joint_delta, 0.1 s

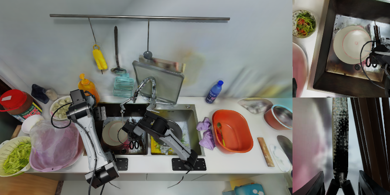R joints 59 144 71 -3 6 51, 232 117 17, 22 15 -97, 13 -98 -12, 40. L joints 26 60 77 -83 6 13, 190 305 449, 39 8 -92, 21 -98 0, 98. Camera -185 41 1178, 56 -2 -83, 0 -100 2

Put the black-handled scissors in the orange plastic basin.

R500502505498496499495 L500500500500500500501
